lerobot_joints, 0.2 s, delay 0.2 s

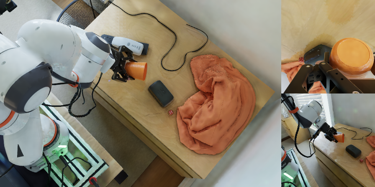R joints -32 3 37 -156 -96 144 148, 417 -46 73, 38 -54 -75, 82 57 0, 67. Camera 163 -351 1281, 17 17 -97, 72 -69 0
{"j1.pos": -31.7, "j2.pos": 3.0, "j3.pos": 36.9, "j4.pos": -156.4, "j5.pos": -95.9, "j6.pos": 143.7, "j7.pos": 148.1, "grip.pos": 75}

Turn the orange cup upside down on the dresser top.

{"j1.pos": -36.9, "j2.pos": -0.1, "j3.pos": 33.8, "j4.pos": -156.7, "j5.pos": -76.3, "j6.pos": 157.9, "j7.pos": 119.7, "grip.pos": 30}
